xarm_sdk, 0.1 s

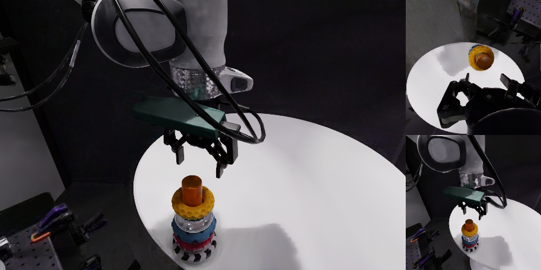R 434 -218 195, 1 3 -100, -32 95 2, 88. Camera 190 -491 481, 60 64 -49, 72 -69 -2
arm.set_servo_cartesian([434.5, -217.9, 194.9, 178.6, 1.1, -161.2])
arm.set_gripper_position(850)

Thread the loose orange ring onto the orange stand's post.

arm.set_servo_cartesian([439.5, -220.2, 234.5, 180.1, 0.2, -162.1])
